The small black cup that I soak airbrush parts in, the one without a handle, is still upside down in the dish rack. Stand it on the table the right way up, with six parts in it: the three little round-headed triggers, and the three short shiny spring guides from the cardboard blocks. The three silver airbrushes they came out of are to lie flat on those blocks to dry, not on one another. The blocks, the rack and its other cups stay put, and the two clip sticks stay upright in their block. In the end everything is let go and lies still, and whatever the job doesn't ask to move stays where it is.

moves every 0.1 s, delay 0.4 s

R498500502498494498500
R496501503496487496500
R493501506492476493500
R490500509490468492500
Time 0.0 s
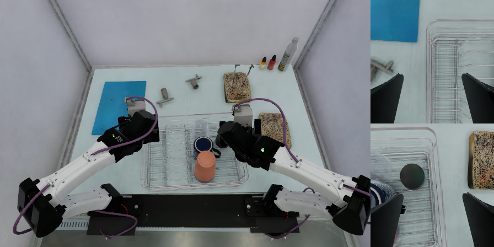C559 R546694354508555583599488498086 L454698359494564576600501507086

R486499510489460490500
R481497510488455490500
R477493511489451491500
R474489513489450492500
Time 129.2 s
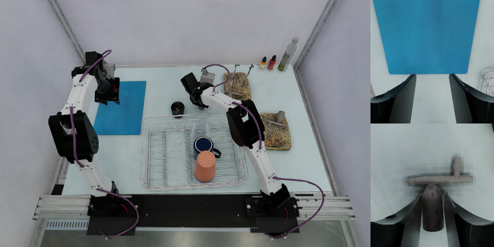C559 R518735421526573563594497465028 L415704399500592540600500500048

R499479500
R499474500
R499470501
R498471503
R498474504503500501490
R499478503503500501490
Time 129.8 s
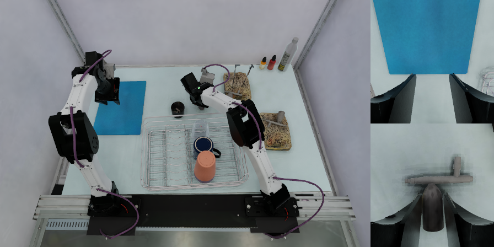C559 R518735421526573563594497465028 L415704399500592540600500500048

R499479503503500501490
R505467499503499501490
R510455495503499501490
R521435487504498501490
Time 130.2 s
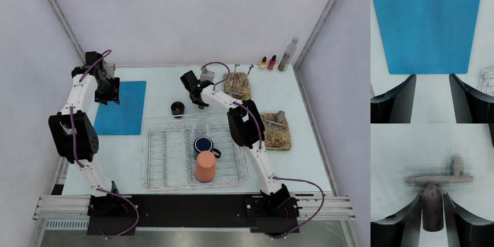C559 R518732420526574562594496466028 L415704399500592540600500500048

R531419480504497501490
R542416471504496501490
R548420466503495501490
R555437457501495500490
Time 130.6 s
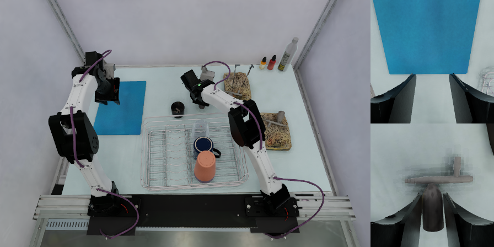C559 R519729419525575561594496467028 L415704399500592540600500500048

R558451453500494499490
R562469450499494498490
R563479449499494499490
R563489450500493499490
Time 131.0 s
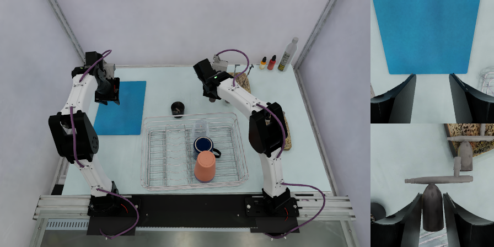C559 R533703411521573565595500470028 L415704399500592540600500500048

R561494453502493500490
R558502455503493501490
R556508458504493501490
R551522462504495501490
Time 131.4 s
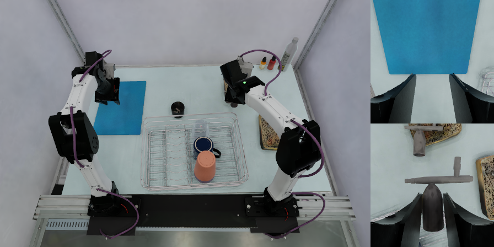C559 R552696395521574563596497472028 L415704399500592540600500500048

R547534466504497500490
R536541475504497500490
R528542484505498500490
R516536497506497501490
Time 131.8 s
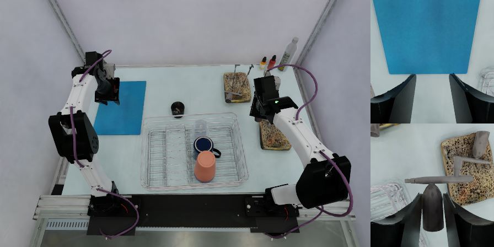C559 R574698378520575563596498473028 L415704399500592540600500500048

R508532505508496501490
R502523511508496500490
R499519514508497500490
R499509514507498500490
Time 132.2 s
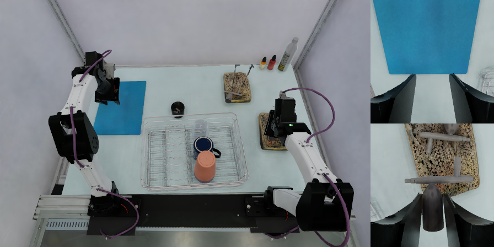C559 R587714365521577560596497471028 L415704399500592540600500500048

R499503513506498500490
R499499510505499500490
R499499508505499500490
R499500506503499500490
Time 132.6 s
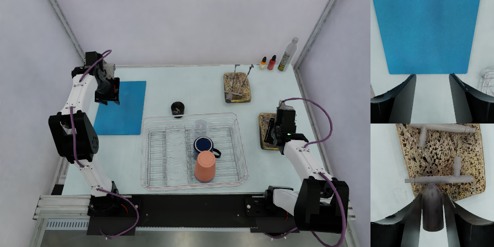C559 R589723365519576562596498473028 L415704399500592540600500500048

R499501505
R499500504
R500501503
hold
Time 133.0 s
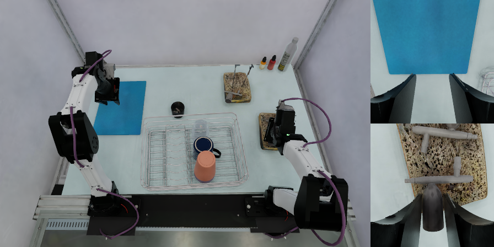C559 R589723366519574564596499473028 L415704399500592540600500500048

hold
hold
hold
hold
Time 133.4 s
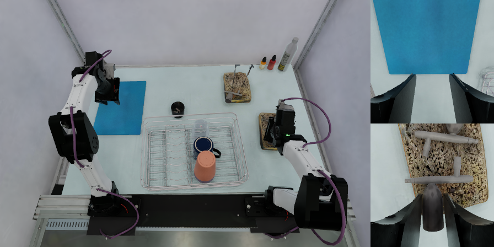C559 R589723367518573566597499474028 L415704399500592540600500500048

R500505499
R500510499
R500514498
R500514499
R500507502
R500501504
R500499503
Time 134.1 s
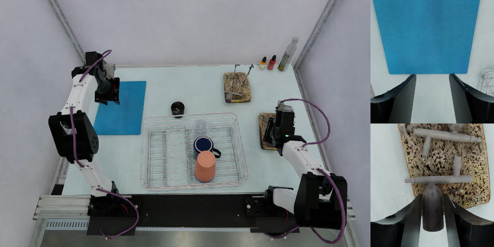C559 R589725367518574565597499474028 L415704399500592540600500500048

hold
R500500501501500500517
R500500500501500500517
R500500500500500500515
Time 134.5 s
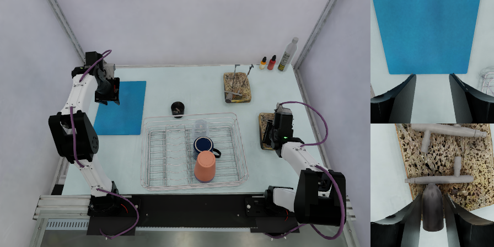C559 R589728367518574565597499474028 L415704399500592540600500500048

hold
R500501498
R500501498
R500501498
